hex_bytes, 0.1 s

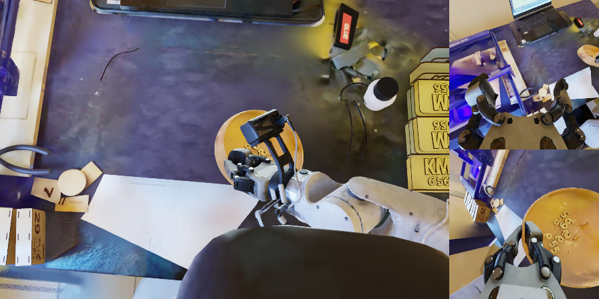R 7 873 146, -72 57 40, 70 55 46, 5. L -385 680 215, 38 56 74, 88 2 -48, 120. Camera 991, 0 98 19, 100 0 0

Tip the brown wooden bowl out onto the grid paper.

82774682F83382A912FFF800800800800800800000
